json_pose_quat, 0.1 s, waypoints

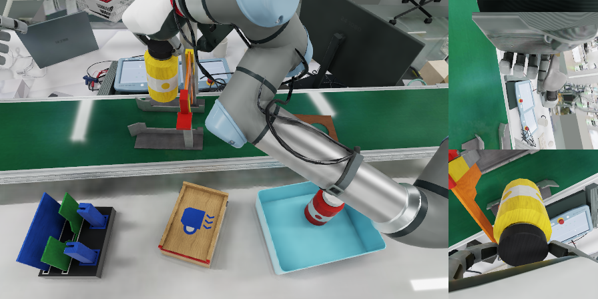R 725 122 452, 29 2 -96, 38 91 13, 60, tips -28 80 213, -27 161 215, -33 93 138, -54 91 136, -77 93 132. L 700 381 502, 41 -83 -38, 67 56 -49, 0, tips 4 121 187, 7 136 190, 21 107 130, 41 110 127, 63 116 119. Camera 182 11 825, 56 -6 -83, -4 -100 5
{"right": {"position": [0.725, 0.122, 0.452], "rotation": [0.141, 0.204, 0.968, 0.038], "gripper": 0.060, "thumb": [-0.028, 0.080, 0.213], "index": [-0.027, 0.161, 0.215], "middle": [-0.033, 0.093, 0.138], "ring": [-0.054, 0.091, 0.136], "little": [-0.077, 0.093, 0.132]}, "left": {"position": [0.700, 0.381, 0.502], "rotation": [0.376, 0.225, 0.798, -0.413], "gripper": 0.000, "thumb": [0.004, 0.121, 0.187], "index": [0.007, 0.136, 0.190], "middle": [0.021, 0.107, 0.130], "ring": [0.041, 0.110, 0.127], "little": [0.063, 0.116, 0.119]}}

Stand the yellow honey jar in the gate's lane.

{"right": {"position": [0.716, 0.136, 0.385], "rotation": [0.129, 0.196, 0.972, -0.025], "gripper": 0.012, "index": [-0.027, 0.160, 0.215]}, "left": {"position": [0.699, 0.382, 0.502], "rotation": [0.376, 0.227, 0.799, -0.411], "thumb": [0.004, 0.120, 0.188], "index": [0.007, 0.135, 0.190]}}
